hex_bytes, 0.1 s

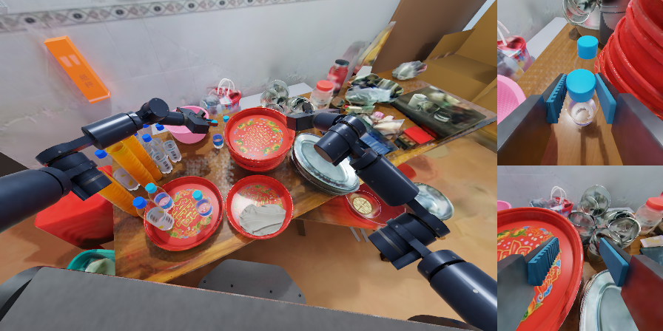R 196 430 589, -21 50 84, 97 -2 26, 45. L -177 545 691, 63 54 56, 66 0 -75, 30. Base. Head 7 53. Camera 715, 0 79 61, 100 0 0

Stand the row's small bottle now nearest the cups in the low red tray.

8008008008008008008688278047E5800800800FFF800800800800800
